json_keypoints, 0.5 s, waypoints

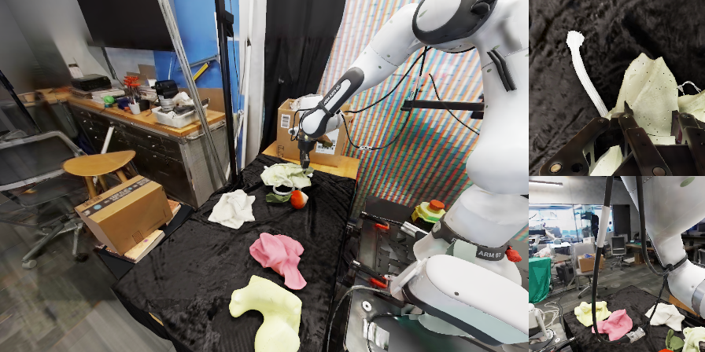R 520 -254 101, -3 3 -100, -49 87 4, 36. Camera 283 538 616, 41 -71 -57, -86 -51 2
{"arm": {"points": [522.9, -257.9, 221.1, 533.1, -278.5, 100.1, 505.9, -230.1, 102.4]}}

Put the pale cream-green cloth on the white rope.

{"arm": {"points": [537.6, -260.9, 186.7, 541.9, -270.1, 66.7, 531.6, -252.6, 66.7]}}
